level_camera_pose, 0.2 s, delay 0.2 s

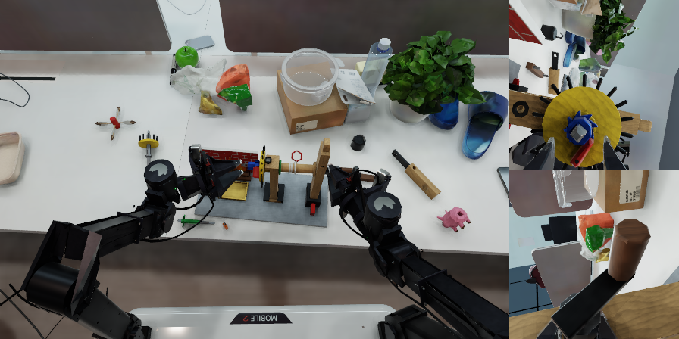R 151 690 365, -38 23 90, -2 97 -25, 22. L -70 690 382, 90 10 43, 0 -97 23, 32. Camera 863, -4 88 48, 100 4 0
R538672341462523590498597475022 L482673345590510543500403523032

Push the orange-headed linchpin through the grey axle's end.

R538673341462523590498597475001 L476676340588518545515402508033
